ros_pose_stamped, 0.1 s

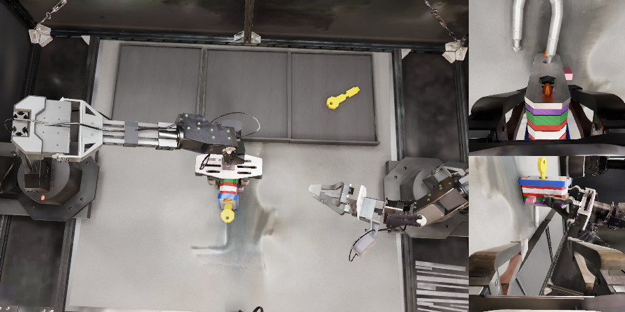R -21 -169 144, 20 91 -37, 14 35 93, 48. L -5 29 78, -25 -2 -97, 1 -100 2, 38. Camera -164 10 1061, 23 1 -97, 5 -100 0
right_pose: {position: {x: -0.0209, y: -0.1694, z: 0.1443}, orientation: {x: 0.115, y: 0.819, z: 0.560, w: 0.045}}
right_gripper: {position: 0.0477}
left_pose: {position: {x: -0.0049, y: 0.0285, z: 0.0781}, orientation: {x: 0.992, y: 0.002, z: -0.125, w: 0.012}}
left_gripper: {position: 0.0378}

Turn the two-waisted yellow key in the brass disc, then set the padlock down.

right_pose: {position: {x: -0.0209, y: -0.1694, z: 0.1444}, orientation: {x: 0.115, y: 0.820, z: 0.559, w: 0.046}}
right_gripper: {position: 0.0484}
left_pose: {position: {x: -0.0059, y: 0.0295, z: 0.0743}, orientation: {x: 0.992, y: 0.001, z: -0.125, w: 0.009}}
left_gripper: {position: 0.0000}
